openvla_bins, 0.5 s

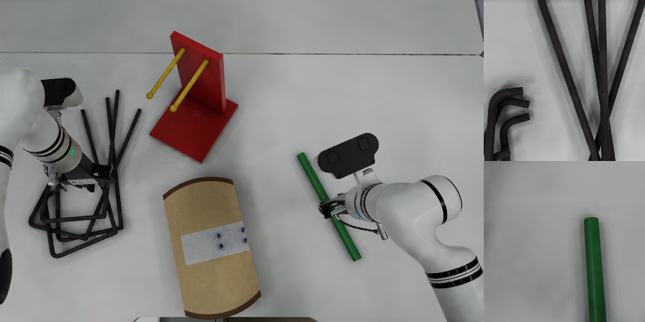R 177 79 838, -12 9 99, 91 -39 14, 32. L -272 46 820, 6 39 92, 100 -6 -4, 19. Camera 864, 1 -34 -94

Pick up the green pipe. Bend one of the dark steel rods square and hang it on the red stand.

125 130 146 128 127 127 129 130 136 144 129 128 127 75
